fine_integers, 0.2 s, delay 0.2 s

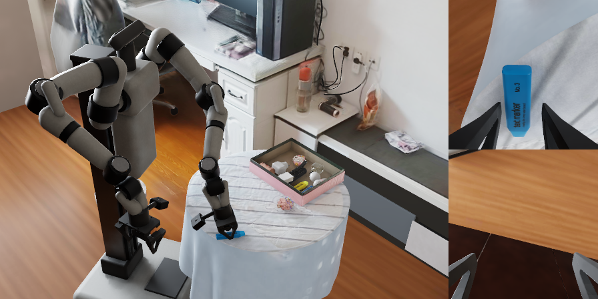R 247 -453 179, -1 0 -100, 98 -22 -1, 89. L 413 -166 22, 19 12 -98, -54 84 0, 39. Camera 846 -1387 1249, -29 77 -56, 94 35 0
24741,-45274,17917,-24471,-19581,167,8928,41279,-16565,2200,-8183,28094,972,3913

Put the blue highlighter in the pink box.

24742,-45286,17923,-24465,-19574,203,8928,41186,-16895,2026,-8039,28163,896,1770
